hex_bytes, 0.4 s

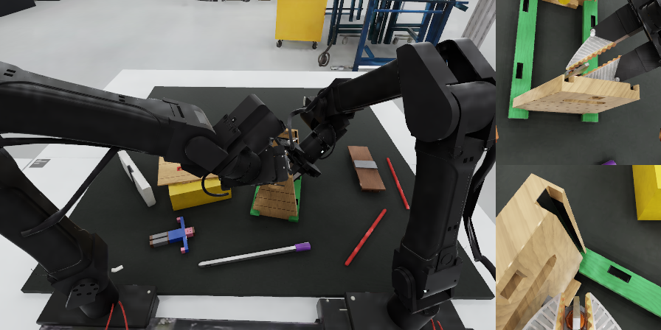R 77 460 482, -66 72 -21, -31 -1 95, 10. L 32 383 423, 38 71 59, 92 -36 -16, 90. Camera 563, 0 65 76, 100 0 0

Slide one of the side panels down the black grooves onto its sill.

7FC7F77FE800800800E26800800800800800800002
